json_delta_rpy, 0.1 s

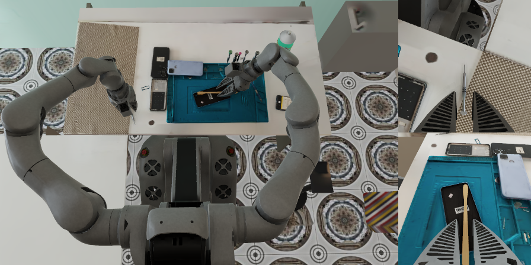R 582 -158 30, -4 56 -83, 100 6 0, 27. L 497 245 32, 0 0 -100, -33 95 0, 32. Camera -6 -43 1244, 31 -1 -95, -2 -100 1

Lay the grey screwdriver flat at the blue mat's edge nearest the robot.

{"left": {"position": {"x": -0.3, "y": -0.3, "z": -1.9}, "grip": 0.26}}
